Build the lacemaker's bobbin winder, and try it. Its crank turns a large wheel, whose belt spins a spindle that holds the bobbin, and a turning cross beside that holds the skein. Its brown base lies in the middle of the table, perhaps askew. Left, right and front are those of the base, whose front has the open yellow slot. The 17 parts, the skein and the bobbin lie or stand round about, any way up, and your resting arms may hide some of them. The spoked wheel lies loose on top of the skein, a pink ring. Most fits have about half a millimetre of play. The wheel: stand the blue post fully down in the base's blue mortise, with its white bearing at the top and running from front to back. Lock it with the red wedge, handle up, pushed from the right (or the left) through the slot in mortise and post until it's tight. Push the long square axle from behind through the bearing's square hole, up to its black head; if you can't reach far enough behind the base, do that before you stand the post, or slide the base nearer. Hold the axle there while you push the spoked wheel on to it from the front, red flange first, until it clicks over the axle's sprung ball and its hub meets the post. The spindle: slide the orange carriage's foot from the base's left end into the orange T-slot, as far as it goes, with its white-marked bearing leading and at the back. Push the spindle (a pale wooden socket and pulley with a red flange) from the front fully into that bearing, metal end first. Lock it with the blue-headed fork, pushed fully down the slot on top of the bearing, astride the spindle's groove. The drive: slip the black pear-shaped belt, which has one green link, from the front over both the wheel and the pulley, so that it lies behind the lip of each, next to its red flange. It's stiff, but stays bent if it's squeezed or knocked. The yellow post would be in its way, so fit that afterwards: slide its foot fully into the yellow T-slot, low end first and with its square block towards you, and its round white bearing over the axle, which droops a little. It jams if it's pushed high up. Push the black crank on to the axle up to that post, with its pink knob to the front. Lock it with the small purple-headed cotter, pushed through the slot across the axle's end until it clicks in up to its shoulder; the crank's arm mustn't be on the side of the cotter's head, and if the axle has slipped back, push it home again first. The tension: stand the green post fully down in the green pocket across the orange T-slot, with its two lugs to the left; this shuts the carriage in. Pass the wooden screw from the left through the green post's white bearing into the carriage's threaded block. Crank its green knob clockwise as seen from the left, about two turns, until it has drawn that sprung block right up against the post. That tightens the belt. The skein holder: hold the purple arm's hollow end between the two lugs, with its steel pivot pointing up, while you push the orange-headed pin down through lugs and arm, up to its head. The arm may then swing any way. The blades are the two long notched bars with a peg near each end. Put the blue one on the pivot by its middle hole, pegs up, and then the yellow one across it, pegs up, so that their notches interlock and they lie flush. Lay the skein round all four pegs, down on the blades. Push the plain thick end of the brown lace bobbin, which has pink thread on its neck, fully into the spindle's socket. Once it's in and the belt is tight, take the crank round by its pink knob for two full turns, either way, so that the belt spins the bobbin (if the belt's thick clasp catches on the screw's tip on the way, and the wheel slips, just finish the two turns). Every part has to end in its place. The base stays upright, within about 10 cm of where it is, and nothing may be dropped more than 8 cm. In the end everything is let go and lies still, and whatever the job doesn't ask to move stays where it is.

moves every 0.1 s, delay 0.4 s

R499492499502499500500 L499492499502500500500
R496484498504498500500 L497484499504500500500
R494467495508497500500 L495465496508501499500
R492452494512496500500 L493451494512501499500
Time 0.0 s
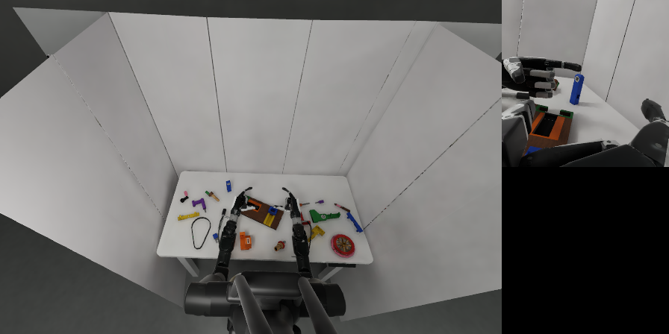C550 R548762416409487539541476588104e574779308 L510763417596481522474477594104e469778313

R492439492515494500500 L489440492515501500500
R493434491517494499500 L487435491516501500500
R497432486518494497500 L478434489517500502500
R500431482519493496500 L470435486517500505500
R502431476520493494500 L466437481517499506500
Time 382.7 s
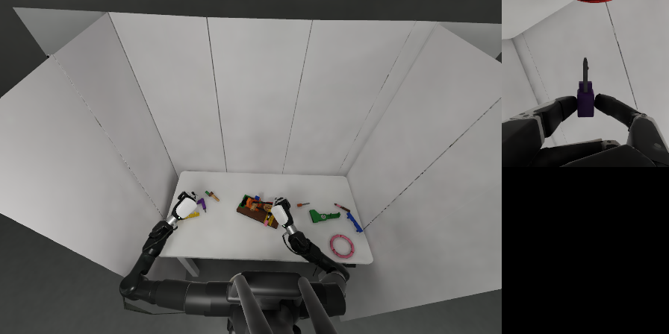C550 R548740397542517589415473545015e609765315 L422741406476533591590473533032e390735295

R491512496500499496490e502493511
R494502499
R499499501
hold
hold
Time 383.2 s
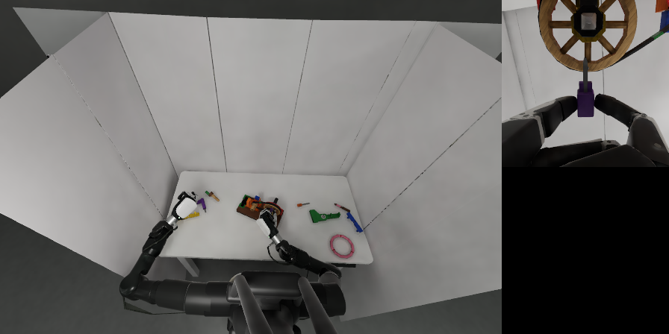C550 R534755392543503590410496543015e602769316 L422741406476533591590473533032e390735295

hold
hold
R500503500
R500506500
R500506500
R499507500e505493508
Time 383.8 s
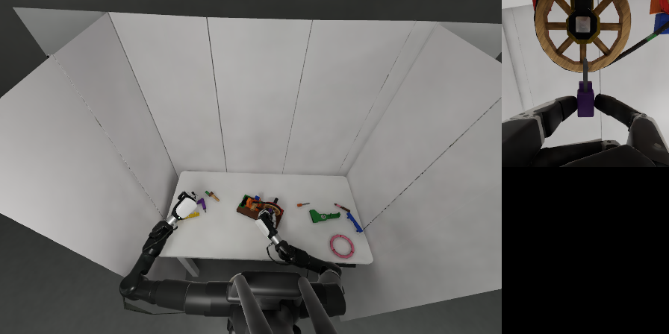C550 R533755392542502591409496542015e602768317 L422741406476533591590473533032e390735295

R499508499e506491510
R499505500500499499490
hold
hold
hold
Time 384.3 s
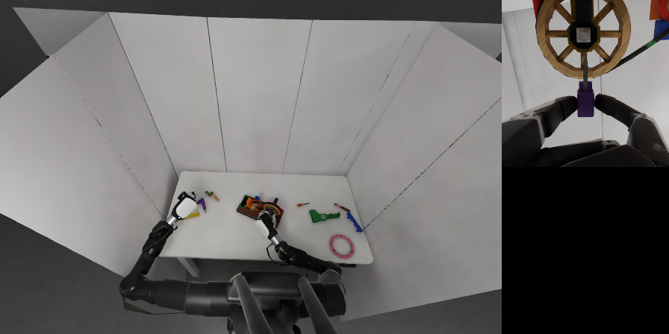C550 R533757392542502591410495542015e603767318 L422741406476533591590473533032e390735295

hold
R500502500
R501503500
R501505500499499500490
R500505500e504493507
R499505500e502493509
R498504500
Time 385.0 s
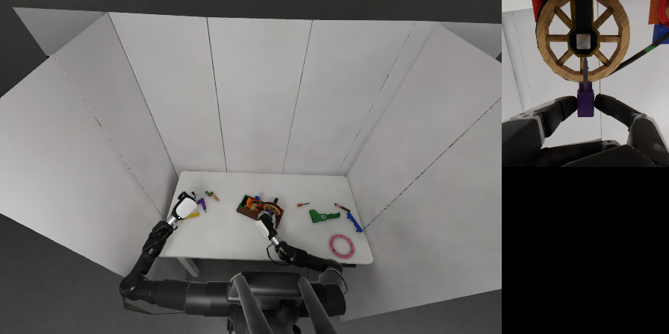C550 R533758392542502591409496542015e604765320 L422741406476533591590473533033e390735295

R498503500
R499504500
R499502500
Re500497504
Re501497505
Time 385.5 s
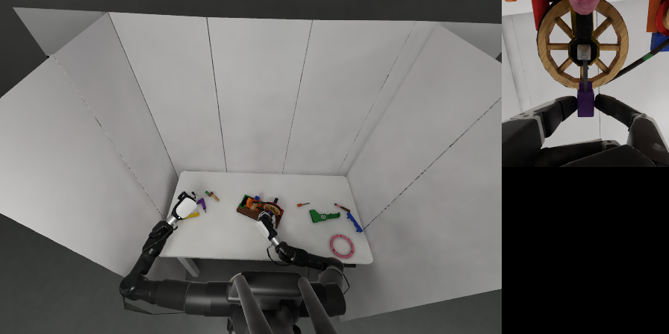C550 R533761392541503591409496541015e605764322 L422741406476533591590473533033e390735295

hold
hold
hold
hold
R500501500
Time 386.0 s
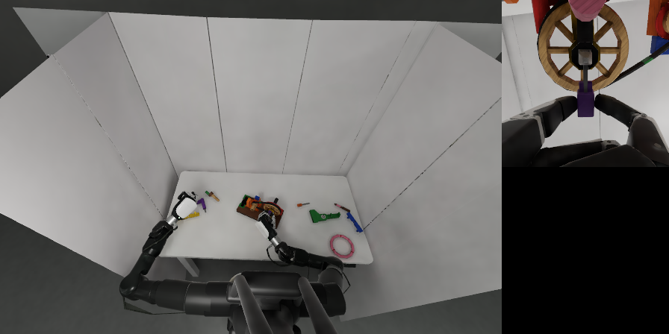C550 R533761392541503591409496541015e605763322 L422741406476533591590473533033e390735295

R501503500
R501506499499500500490
R500508499
R500507499
R500507499e500498503
R500510500e500498502
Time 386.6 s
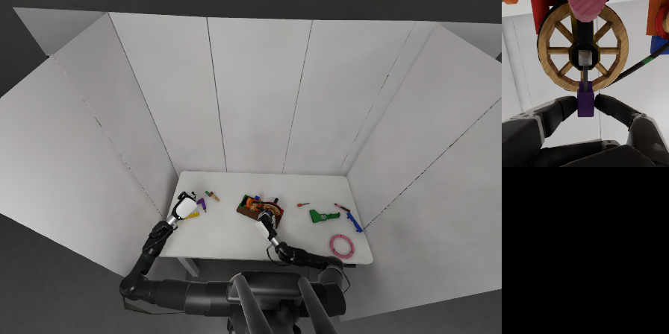C550 R533762392541503591409496541015e605763323 L422741406476533591590473533033e390735295

R499511499
R499508500
R500506500
R500505500
R501503499
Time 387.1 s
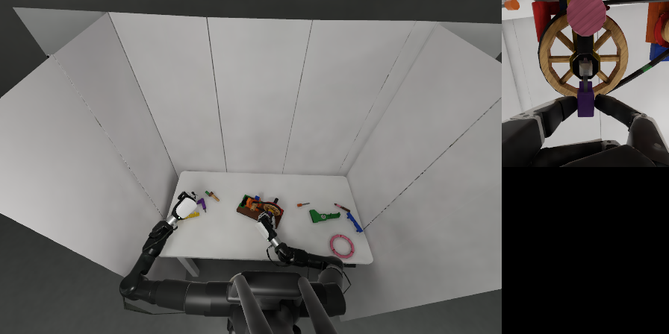C550 R533764392541504591409496541015e605763323 L422741406476533591590473533033e390735295

R501502499
R501502500
R500502500
R500502499
R500502500
R501502500
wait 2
R499501500500500500519
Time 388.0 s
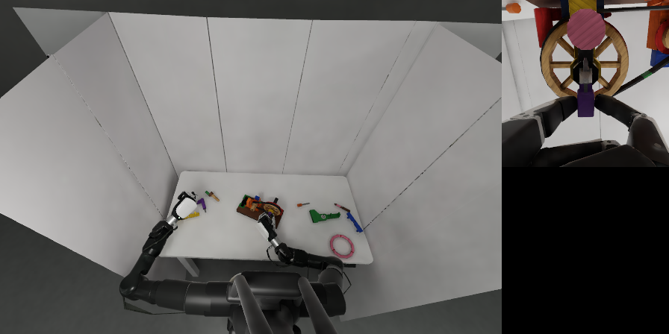C550 R533766392541503591409496541015e605763323 L422741406476533591590473533033e390735295

R499500500500500500519
R500500500500500500513
R499498500500500500505
hold
R499498500
R499498500
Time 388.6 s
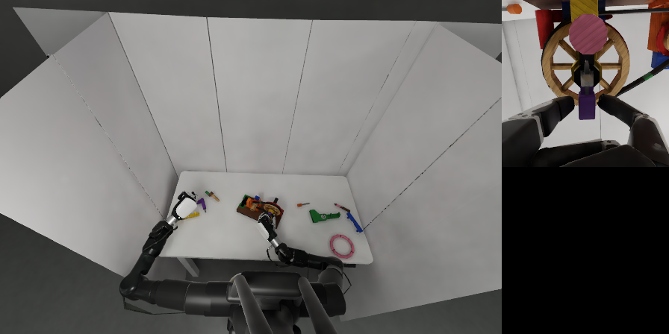C550 R533766392542503591409497542023e605763322 L422741406476533591590473533033e390735295

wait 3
R501495500
R502491500
R502481498
R501474497500501501500
R511469500499504506500
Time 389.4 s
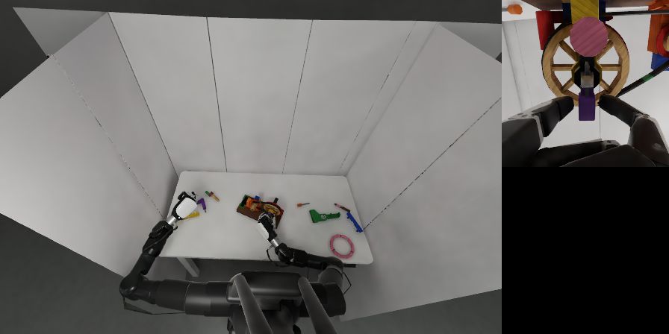C550 R533767392542504591409497542024e605763322 L422741406476533591590473533033e390735295

R519468503498506511500
R538474510496511517500
R552480515493515523500
R563488519491518527500
R565493520491518527500
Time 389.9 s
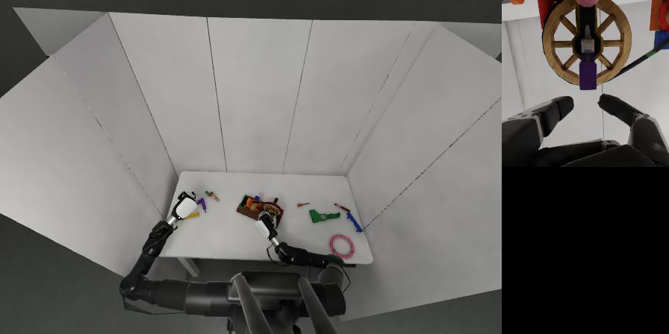C550 R535758391544509590410494544024e606762324 L422741406476533591590473533033e390735295

R568498520491519527500e507511475
R569501520491520527500e501515474
R569506519491520528500
R565507519492519528500
R566508520492520527500e495507493
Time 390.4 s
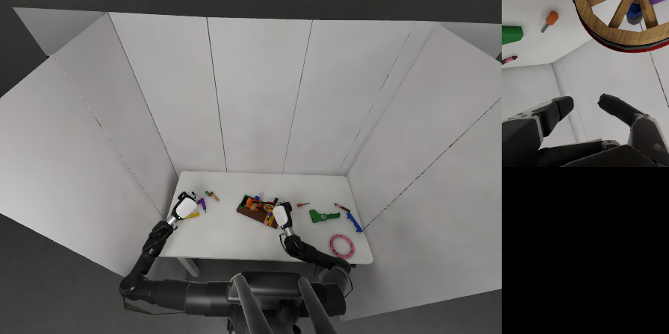C550 R559752399554541573433469567024e611761320 L422741406476533591590473533033e390735295

R568509520492520526500e490508496
R567514520492520527500
R565517520491519526500
R567517520492519525500
R569515520492520524500e489496519
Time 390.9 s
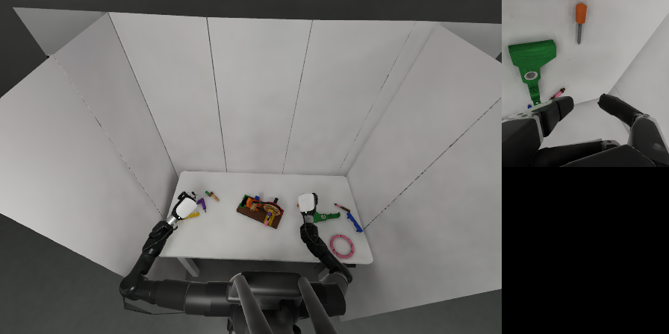C550 R590756407543576548476458588024e612764314 L422741406476533591590473533033e390735295

R569519520492520523500e485494524
R562524519492518526500
R553528518492516524500
R554526517492515521500e498474533
R546525515494513517500e498474531
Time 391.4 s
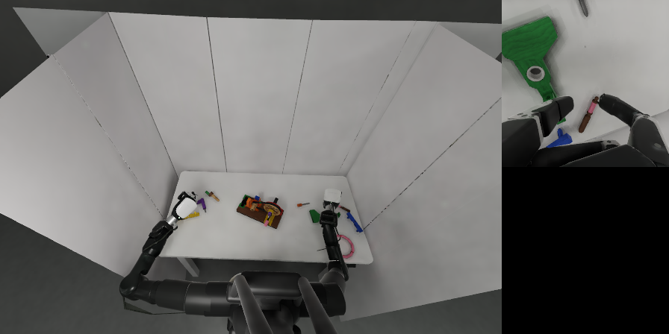C550 R621766415515595526520471594024e610762319 L422741406476533591590473533033e390735295

R535525513496511516500
R519527509497506511500
R509527506498504506500
R503519503499502503500
R501513501
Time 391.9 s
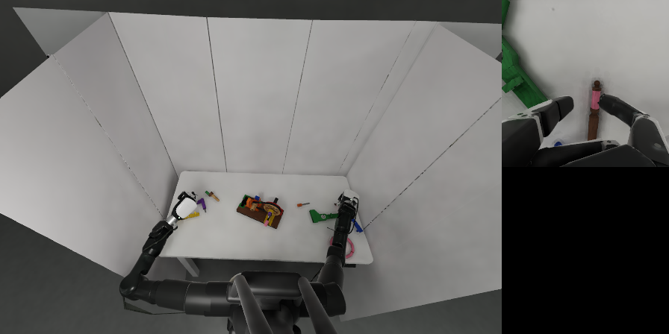C550 R644782421483598515548495588024e608754331 L422741406476533591590473533033e390735295

R501505501
hold
R501498501
R501498501
R502498501
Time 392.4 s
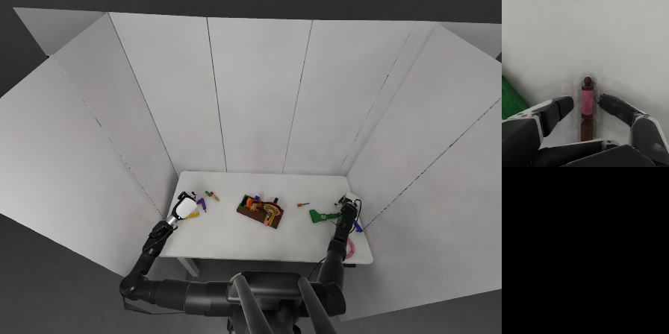C550 R648792423476596513552501585024e608749336 L422741406476533591590473533033e390735295

hold
hold
hold
R500502500
R501505500
R500508499
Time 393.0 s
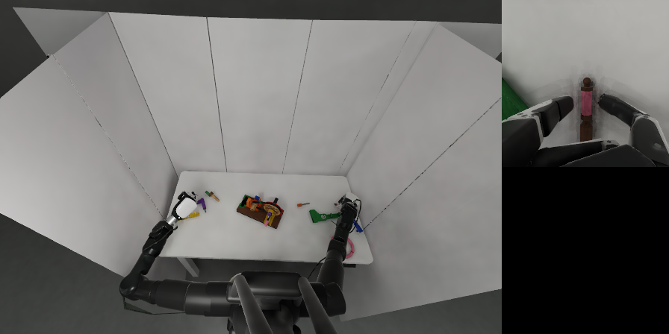C550 R648792423476596513552501585024e608749336 L422741406476533591590473533033e390735295

R500509499
R500509500
R500507499
R499505500
R500504500
R500503500
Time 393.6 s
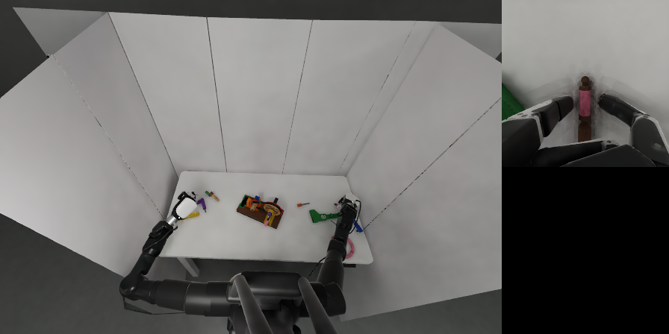C550 R648794423477596514552500585024e608749336 L422741406476533591590473533033e390735295

R500502500
hold
hold
hold
R500501499500500500492
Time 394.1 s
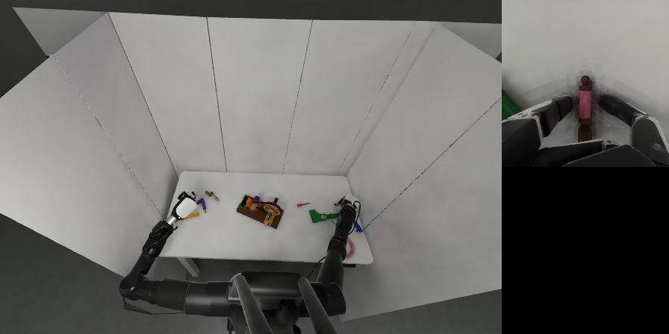C550 R648796423476596514552501585024e608748337 L422741406476533591590473533033e390735295

R501502499500500500492
R502502499500500499490
R503502499500501499493
R502502499500500500487
R501501499500500500489
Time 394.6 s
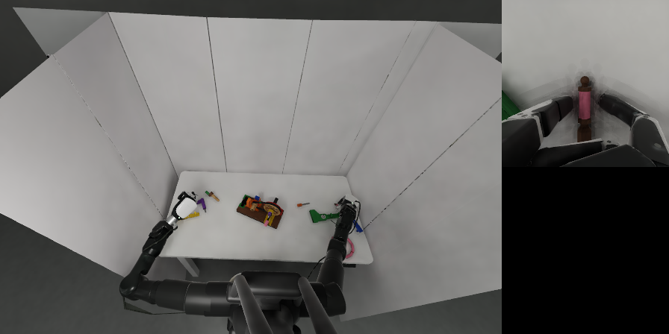C550 R648796423476596514552501585023e608748337 L422741406476533591590473533033e390735295

R501501498499500500494
R501501499499500500494
R500501499500500500494
R500502498
hold
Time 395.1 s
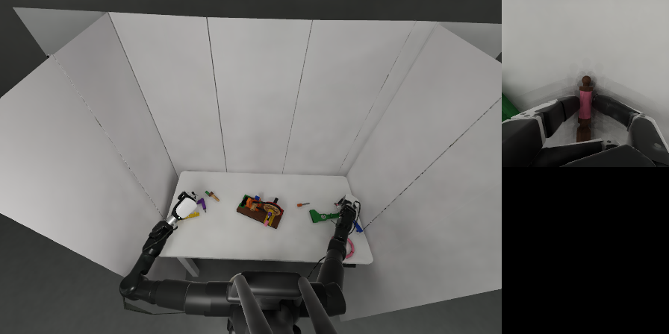C550 R649796424477596514552500585010e608748337 L422741406476533591590473533033e390735295

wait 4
R500496500
R501492499499500499494
R501483499
R502474500
R503462497501498503494
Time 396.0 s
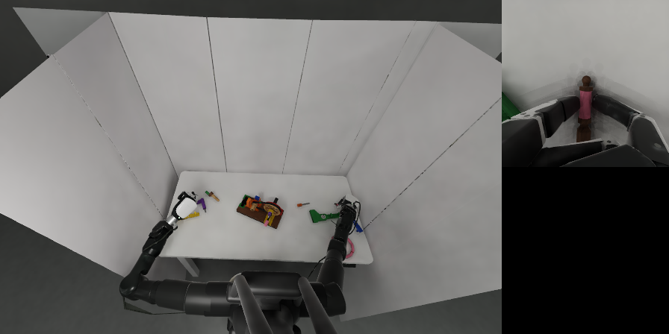C550 R649796423477596514552500585010e608748337 L422741406476533591590473533033e390735295

R506455491502497505494
R508447481502494509494
R507444473502491513494
R505444466502490515494
R502446462502489517494
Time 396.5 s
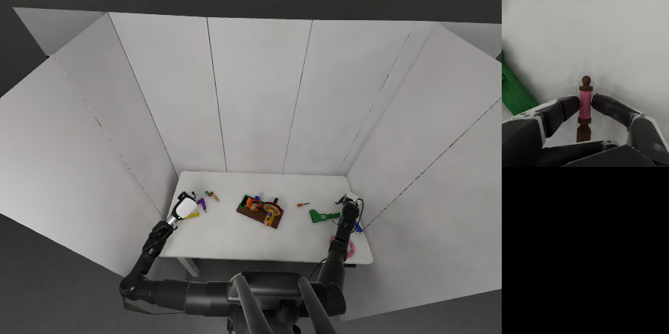C550 R647787421472595511550505587010e611748335 L422741406476533591590473533033e390735295

R496455464502490516494
R494463467501491514494
R487470468501491515494e540483462
R490480463497492512494
R486486459496491512494
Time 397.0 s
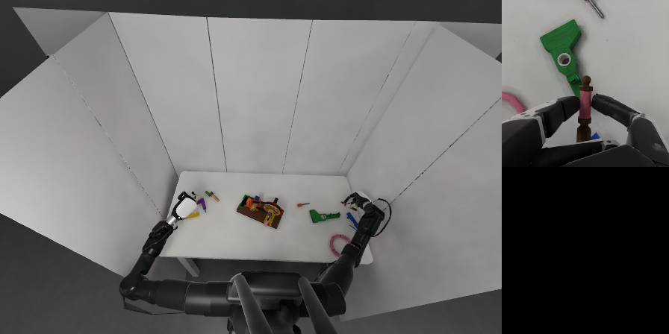C550 R643763406443582505529515595010e623743327 L422741406476533591590473533033e390735295

R476485459497489515494
R469489457497488516494
R465493457497488517494
R458499458497488517494
R454503460498488518494
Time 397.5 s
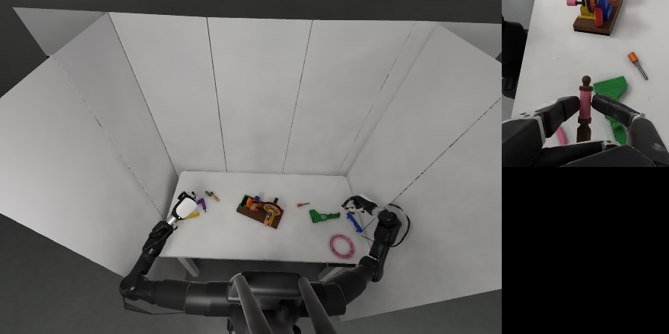C550 R631746391420560495504515599010e636739312 L422741406476533591590473533033e390735295

R450505462499489518494
R447510465498490517494e489527472
R448513470499491515494e490523473
R453520473498492511494
R465516481499494508494
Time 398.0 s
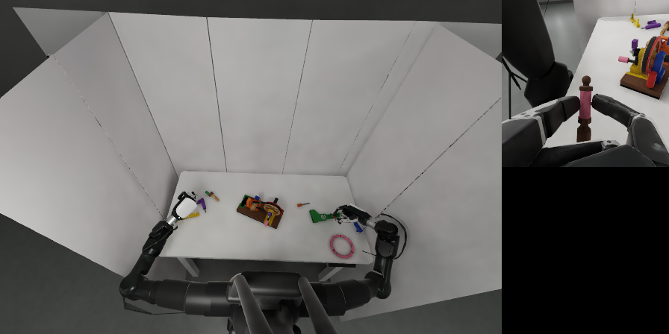C550 R610741372409532475477512597010e638743298 L422741406476533591590473533033e390735295

R475510488499496506494
R488504496e502499492
R496501499e507493494
R500503500
hold
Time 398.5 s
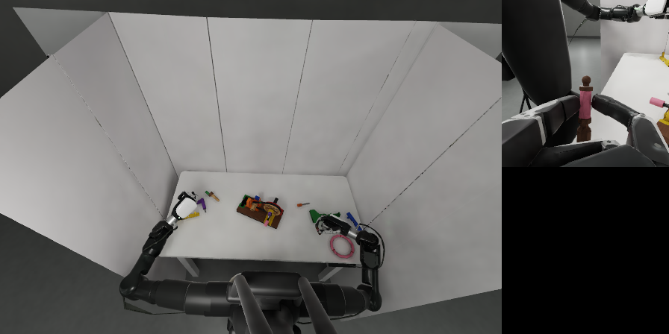C550 R588746360408511461462505592010e632754290 L422741406476533591590473533033e390735295

hold
hold
hold
hold
R498493498502499498494
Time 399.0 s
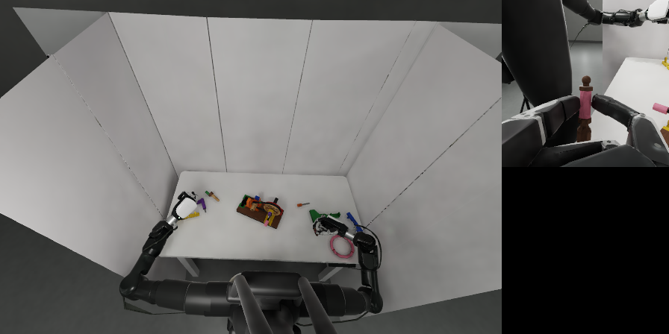C550 R586746360408509461461505592010e632754288 L422741406476533591590473533033e390735295

R496487495504498497494
R485475489509494493495
R476466485513491489495e523467506
R460466486518486484495e524460519
R451477488521483479495
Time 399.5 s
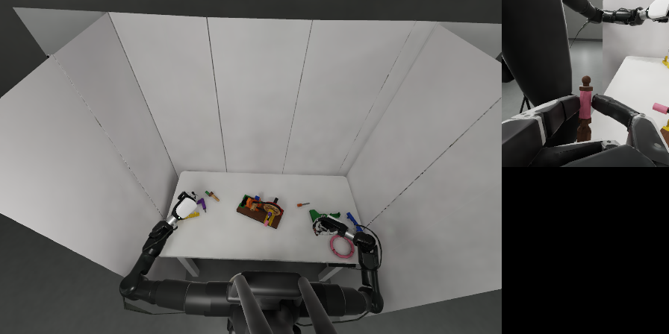C550 R585745359409511460460504592010e633753288 L422741406476533591590473533033e390735295

R440488494522482480495
R435495500522482482495e492477561
R434505505520482485495e484479564
R436514508519482485495
R438521511517484487495
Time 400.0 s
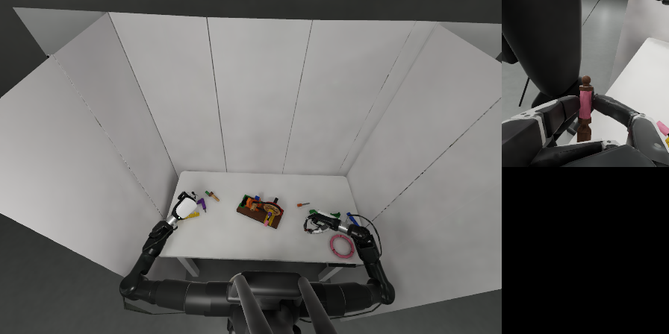C550 R569734355424543451444495583010e639741297 L422741406476533591590473533034e390735295

R438523513515485489495
R441528514512486490495e456498551
R443532515511487490495e454498545
R447537517511489490495
R447538517510489491495
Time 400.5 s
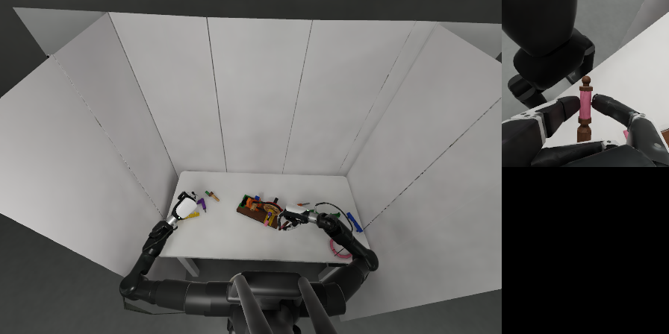C550 R541742361453576455424491564010e630736324 L422741406476533591590473533034e390735295

R450541517508490492495
R451542518508491492495
R456543520507493493495
R460542520506494494495e452512510
R473533521504496495495e463508507
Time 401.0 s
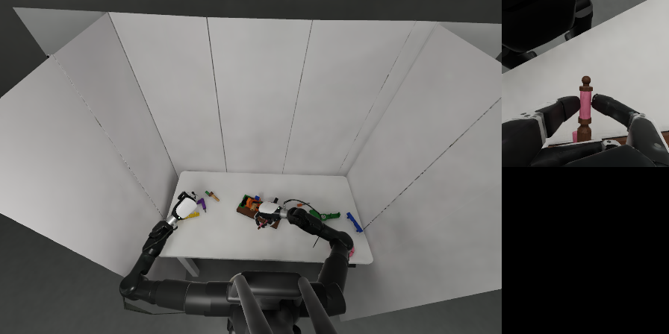C550 R517760372476591466412495548010e609739343 L422741406476533591590473533034e390735295

R482523519501497497495
R491510516
R498503513
R500500507
R500499504
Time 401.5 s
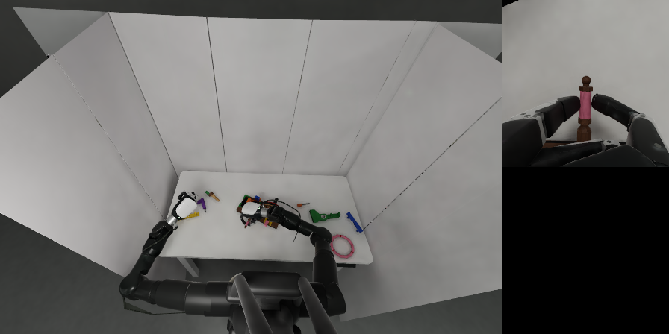C550 R500778382489596473407500538010e590743350 L422741406476533591590473533034e390735295

R499499502
R499499502
R499499501
R499499501
hold
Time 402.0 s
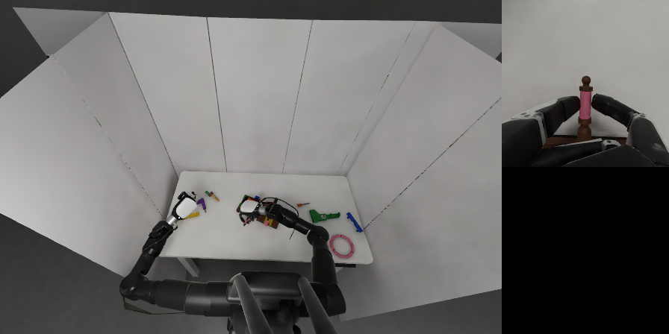C550 R500780386490596474407500537010e587742351 L422741406476533591590473533034e390735295

R502499503
R505499505
R504499506
R502499506
R501500505
R499500503
R501500504
R503500505500501500495
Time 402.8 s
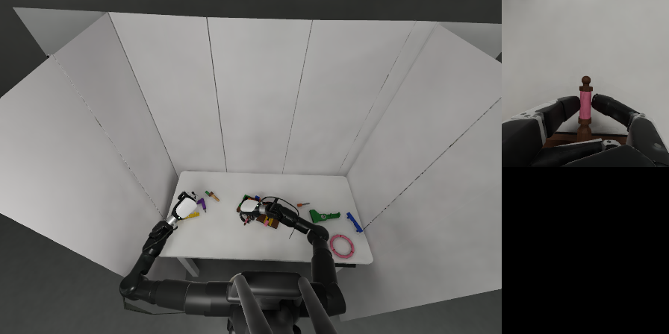C550 R500780387490596474407500537010e587741351 L422741406476533591590473533034e390735295

R503500505
R502499504500502500495
R503499504
R502499503
R501499502
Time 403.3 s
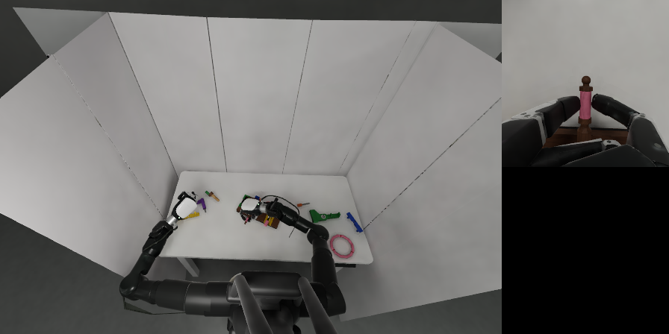C550 R501781389490596474407501537010e587741352 L422741406476533591590473533034e390735295

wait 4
R501500502
R502500503
R503499504
R503499506
R502499506
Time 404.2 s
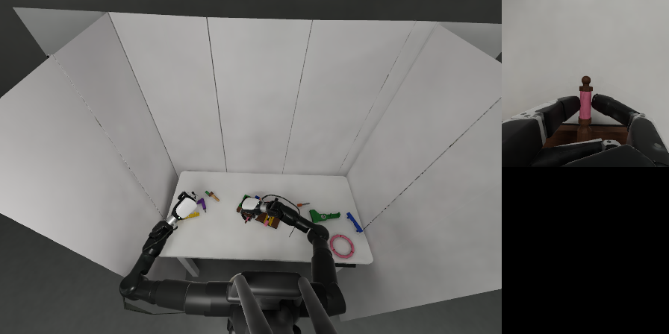C550 R501780390490596474408501538010e587741352 L422741406476533591590473533034e390735295

R503500506
R502500505
R502500505
R502500505
R502501505
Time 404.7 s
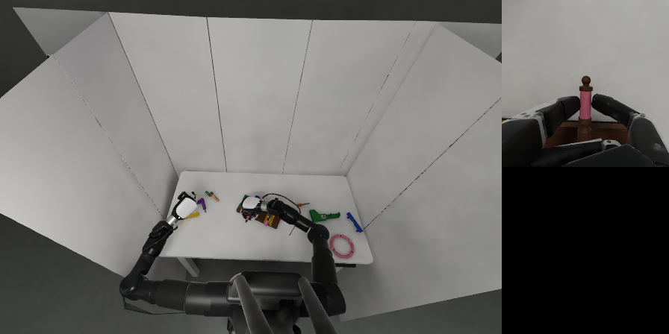C550 R502780391490596473407500538010e587740352 L422741406476533591590473533034e390735295

R502500505
R502500504
R502500503
hold
hold
hold
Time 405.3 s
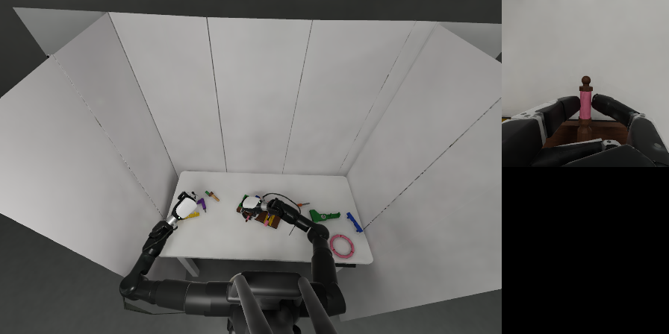C550 R502780392490596473407500538010e587740352 L422741406476533591590473533034e390735295

R500500501
R499500502
R500500504
R501500506
R501500505
R500500503
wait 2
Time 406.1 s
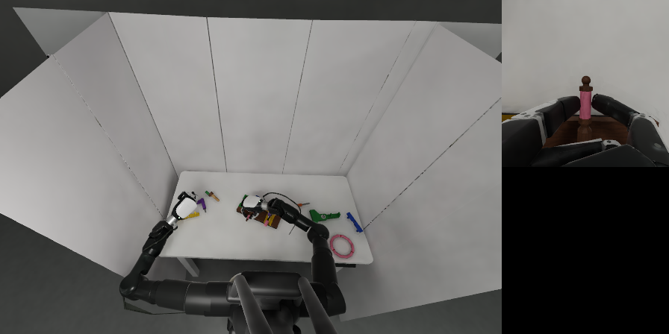C550 R503780394490596474408501539010e587739353 L422741406476533591590473533034e390735295

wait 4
R499499500500500500520
R500500501500500500520
R500500500500500500511
R499501497500499500505
R499501496
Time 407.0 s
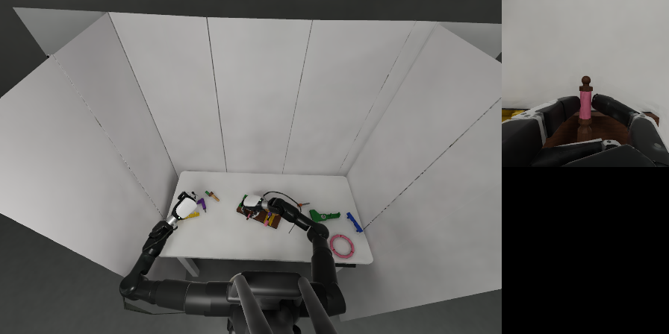C550 R504780395490596474408501539010e587739353 L422741406476533591590473533034e390735295

R499501495
R499501496
R500501497
hold
hold
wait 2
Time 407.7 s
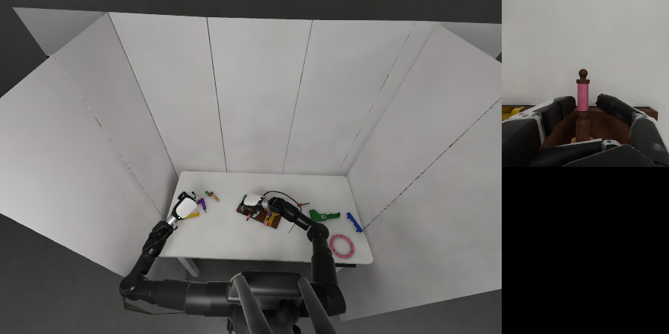C550 R504780396489596475408500540019e587738353 L422741406476533591590473533034e390735295

R502497500
R503494500
R508485502
R511477503
R514464508501501500500
R516456510502502499500
R521447514504505499538
